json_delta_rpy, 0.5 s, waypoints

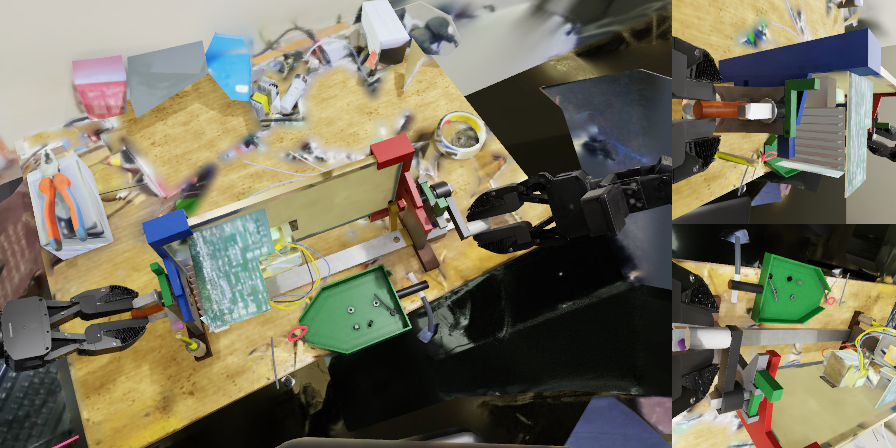R 402 -250 148, 19 75 -63, 89 14 44, 20. L 383 274 121, 14 -86 -49, -99 -17 1, 16. Camera 157 24 823, 40 -9 -91, -21 -98 0

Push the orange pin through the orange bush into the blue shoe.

{"right": {"position": {"x": -2.9, "y": -1.0, "z": -5.1}, "rotation": {"roll": -0.6, "pitch": 0.6, "yaw": 0.3}, "grip": 0.00}, "left": {"position": {"x": 2.1, "y": -11.6, "z": 1.1}, "rotation": {"roll": -0.1, "pitch": -0.2, "yaw": -0.2}, "grip": 0.00}}
